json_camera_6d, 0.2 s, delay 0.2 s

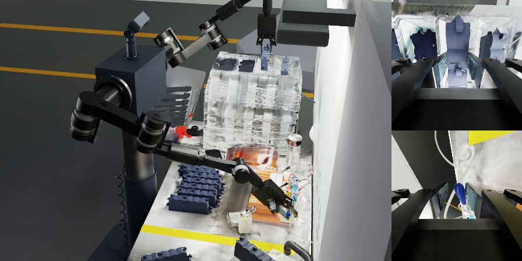R 397 351 2057, 67 63 40, -71 38 59, 34. L 366 -405 2558, 6 80 60, 98 7 -19, 34. Base. Head 8 45. Camera 1425, 0 -87 -49
{"right": {"position": [0.397, 0.351, 2.057], "rotation": [-0.218, 0.673, -0.707, -0.714, 0.384, 0.585], "gripper": 0.034}, "left": {"position": [0.366, -0.405, 2.558], "rotation": [0.193, -0.602, 0.775, 0.979, 0.069, -0.190], "gripper": 0.034}, "base": [0.000, 0.000, 0.000], "head": [0.138, 0.783]}

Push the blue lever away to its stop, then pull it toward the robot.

{"right": {"position": [0.399, 0.349, 2.056], "rotation": [-0.217, 0.674, -0.706, -0.712, 0.386, 0.587], "gripper": 0.034}, "left": {"position": [0.367, -0.384, 2.569], "rotation": [0.204, -0.602, 0.772, 0.978, 0.091, -0.188], "gripper": 0.029}, "base": [0.000, 0.000, 0.000], "head": [0.137, 0.782]}
